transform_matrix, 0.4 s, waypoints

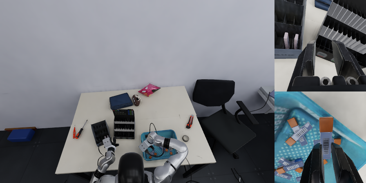R 238 -101 86, 2 19 -98, 78 61 14, 15. L 305 161 117, 93 3 -37, 16 -93 33, 25. Camera -92 -32 1077, 67 -2 -75, -7 -100 -3
right matrix: -0.626 0.780 0.019 0.238 0.768 0.611 0.193 -0.101 0.139 0.135 -0.981 0.086; gripper: 0.015
left matrix: 0.336 0.157 0.929 0.305 0.361 -0.932 0.027 0.161 0.870 0.326 -0.370 0.117; gripper: 0.025

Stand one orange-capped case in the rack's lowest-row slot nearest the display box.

right matrix: -0.018 0.995 0.101 0.296 0.871 -0.034 0.490 -0.047 0.491 0.096 -0.866 0.131; gripper: 0.000
left matrix: 0.467 -0.053 0.883 0.298 0.621 -0.691 -0.370 0.058 0.629 0.721 -0.290 0.153; gripper: 0.026
